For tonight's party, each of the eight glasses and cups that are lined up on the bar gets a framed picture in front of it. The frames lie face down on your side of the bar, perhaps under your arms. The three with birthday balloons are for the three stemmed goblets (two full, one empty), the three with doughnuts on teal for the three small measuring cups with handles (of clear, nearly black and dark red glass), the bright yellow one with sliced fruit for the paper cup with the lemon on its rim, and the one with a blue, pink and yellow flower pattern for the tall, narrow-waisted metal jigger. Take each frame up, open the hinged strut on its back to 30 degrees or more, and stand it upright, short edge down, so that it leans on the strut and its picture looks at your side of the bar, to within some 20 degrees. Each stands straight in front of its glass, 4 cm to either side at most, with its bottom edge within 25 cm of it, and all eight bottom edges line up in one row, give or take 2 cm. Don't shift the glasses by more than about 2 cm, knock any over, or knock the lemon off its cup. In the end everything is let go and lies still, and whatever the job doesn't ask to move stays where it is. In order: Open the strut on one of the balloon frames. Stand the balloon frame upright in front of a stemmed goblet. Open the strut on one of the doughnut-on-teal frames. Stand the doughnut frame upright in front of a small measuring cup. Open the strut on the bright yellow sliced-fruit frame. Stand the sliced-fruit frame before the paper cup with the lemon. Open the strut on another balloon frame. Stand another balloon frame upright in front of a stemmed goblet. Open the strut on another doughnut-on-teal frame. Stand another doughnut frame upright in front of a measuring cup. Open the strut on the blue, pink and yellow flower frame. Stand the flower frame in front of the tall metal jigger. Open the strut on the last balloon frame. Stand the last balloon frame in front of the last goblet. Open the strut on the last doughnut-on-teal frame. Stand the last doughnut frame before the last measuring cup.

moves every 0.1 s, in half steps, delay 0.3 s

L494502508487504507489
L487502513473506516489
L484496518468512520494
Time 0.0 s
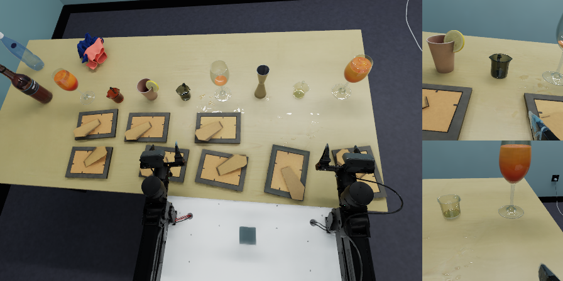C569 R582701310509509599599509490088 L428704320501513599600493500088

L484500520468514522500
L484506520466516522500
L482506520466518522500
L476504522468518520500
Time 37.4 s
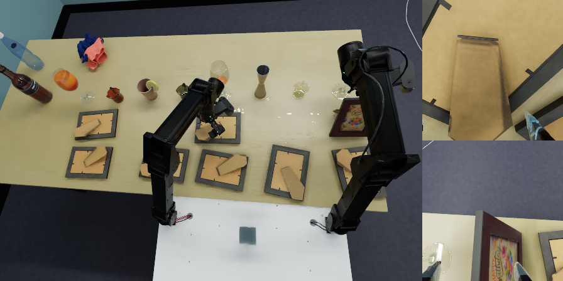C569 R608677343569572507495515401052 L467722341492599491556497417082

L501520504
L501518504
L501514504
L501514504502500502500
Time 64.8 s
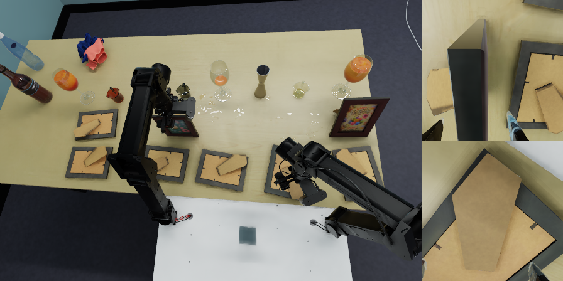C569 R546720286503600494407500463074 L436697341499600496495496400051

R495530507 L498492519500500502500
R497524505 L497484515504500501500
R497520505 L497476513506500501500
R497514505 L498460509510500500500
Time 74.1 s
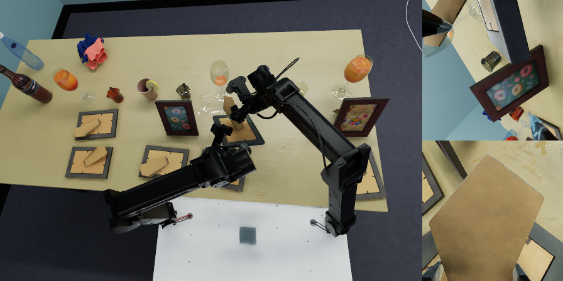C569 R493693341437577510565546560050 L476676315480560577461567438086

R462466531491542512490 L506504507507500505500
R464466531491542512490 L508504506509500504500
R474468522496526511490 L504514519507500503500
R484470512501510512490 L501520531
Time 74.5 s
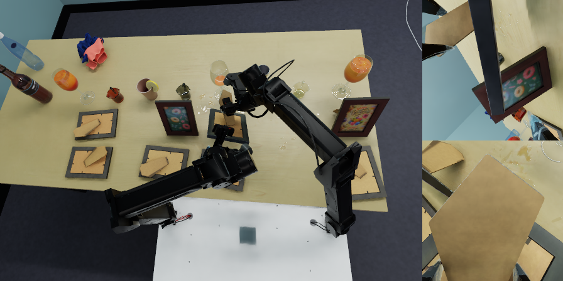C569 R488692346441578518578551535050 L477677315480558579460569440086

R489472507503502512490 L501516531
R489472507505500511490 L501512524
R489472507506500509490 L503514520
R489472507506500509490 L502514518
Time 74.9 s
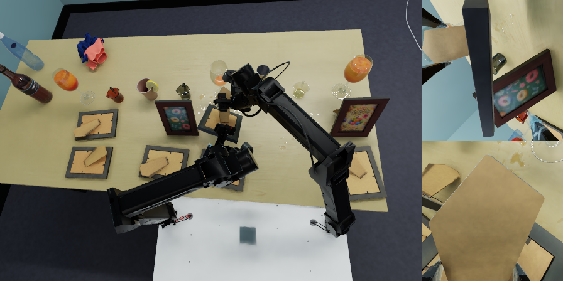C569 R486692349443579523582553520050 L477680318480556580458569441086

R491474506506498509490 L502510516
R493482504504498507490 L501508514
R496486501 L501510514
R498490502 L502512516
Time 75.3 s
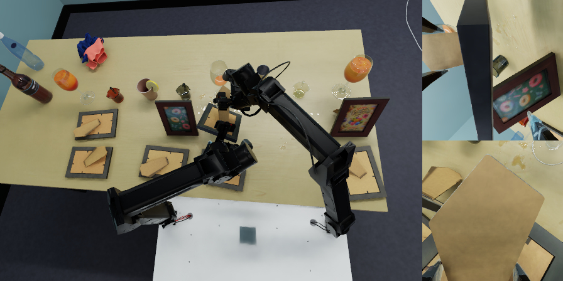C569 R485691349442578524582554520050 L477683321480556581458570442086

R498492500 L501510514
R500494500 L502506510
L501504506
L501504504
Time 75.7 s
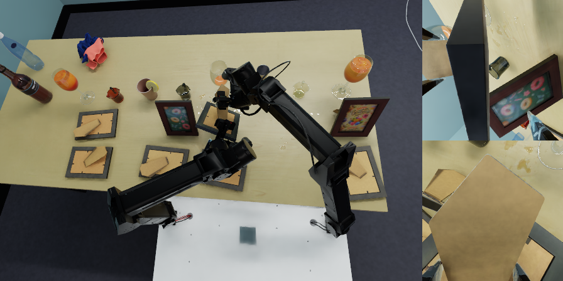C569 R484689350440576525580556521050 L477684323480556581458570442086

L501504504
L501504504
L501504504
hold
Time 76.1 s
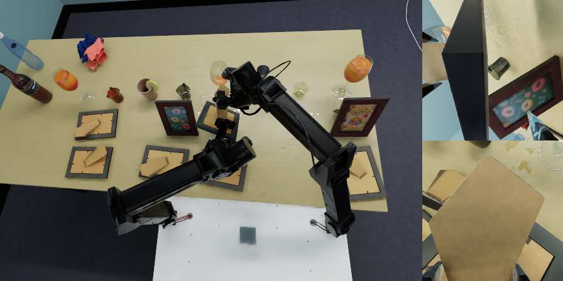C569 R484689350440576525580556521050 L477684324481556581458570442086

hold
hold
hold
L496500501500500502460
